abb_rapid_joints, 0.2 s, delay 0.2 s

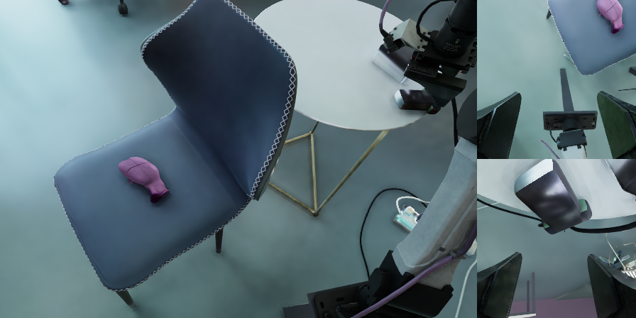R joints -26 126 126 -85 10 -76, 359 -536 755, 0 -19 -98, 76 -64 12, 76. L joints 12 87 109 -86 6 10, 280 332 899, 45 -1 -89, 0 -100 1, 87. Camera 31 -6 1162, 47 -16 -87, -19 -98 8
T_ROB_R: MoveAbsJ [-26.3,126.3,126.0,-84.8,10.3,-76.4], vmax, fine, tool0;
T_ROB_R: g_MoveTo 76.2;
T_ROB_L: MoveAbsJ [11.7,86.5,109.2,-86.2,5.7,10.4], vmax, fine, tool0;
T_ROB_L: g_MoveTo 87.0;

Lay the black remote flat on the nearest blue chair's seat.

T_ROB_R: MoveAbsJ [-25.1,123.5,122.7,-83.9,5.9,-100.9], vmax, fine, tool0;
T_ROB_R: g_MoveTo 76.1;
